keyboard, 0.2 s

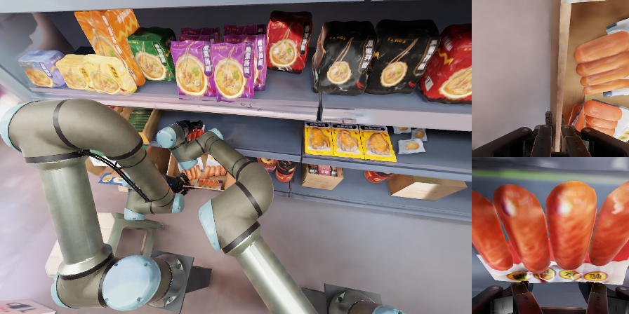R -293 746 697, 10 59 80, -99 0 12, 60. L -303 879 374, 54 82 20, 16 -34 93, 7. Camera 761, -7 85 53, 100 9 0

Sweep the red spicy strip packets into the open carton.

R> s11 e1 x1 L> x7
